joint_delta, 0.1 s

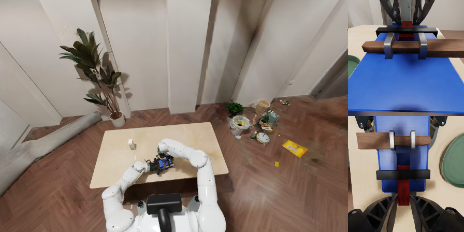R joints 5 -83 -33 -63 30 38 64, 493 -56 102, 3 -16 -99, 98 20 0, 15. L joints 46 -60 -16 -53 -45 -17 -46, 480 8 21, 19 -91 -36, -98 -21 0, 65. Camera -78 -30 1257, 68 -5 -73, -7 -100 0

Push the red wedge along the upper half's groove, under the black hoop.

R498490502505502506502485 L500500500500500500500458
